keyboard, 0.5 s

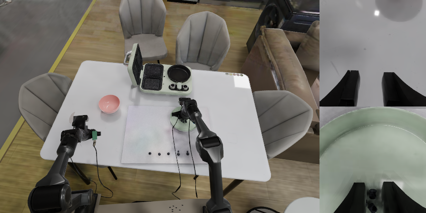R 176 1005 596, -1 98 22, 100 1 0, 16. L -338 886 425, -4 88 47, 100 1 8, 24. Camera 1029, 2 83 56, 100 -3 0

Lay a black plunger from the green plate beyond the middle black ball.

R> d1 r1 w1 x16 L> x1
